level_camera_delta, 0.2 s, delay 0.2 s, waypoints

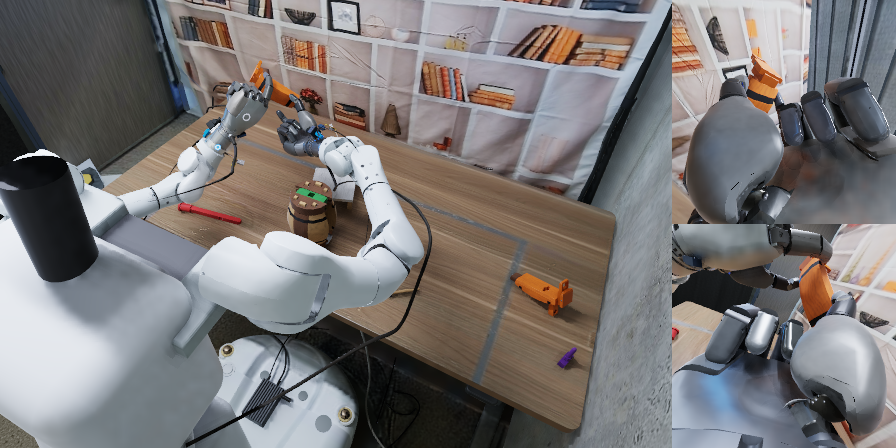R -139 657 1048, -61 -57 55, 54 -81 -23, 63, tips -69 -127 233, -67 -204 232, -28 -136 138, -7 -141 132, 7 -152 120. L -207 604 1085, -1 -27 96, 53 -82 -23, 41, tips -68 142 222, -69 196 222, -32 148 126, -15 158 120, 5 162 111. Camera 965, 0 73 68, 100 0 0

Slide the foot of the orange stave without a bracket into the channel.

R482479521500500499503t500500500i500500500 L500500500500500500459t500500500i500499500m500500500l500500500
